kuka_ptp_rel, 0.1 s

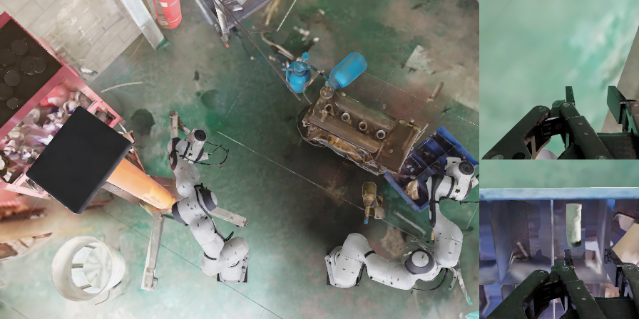R joints -110 63 83 -98 -64 101 -59, 411 -804 178, -1 0 -100, -65 76 1, 37. L joints 33 36 -15 -104 53 135 -40, 604 606 70, -3 46 -89, -33 83 44, 40. Camera 1 7 2567, 21 10 -97, 2 -99 -10

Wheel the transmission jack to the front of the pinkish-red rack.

R: GRIP(37.0)
L: PTP_REL {A1 0.29, A2 0.05, A3 0.08, A4 0.09, A5 -0.05, A6 0.14, A7 0.16}
L: GRIP(40.4)
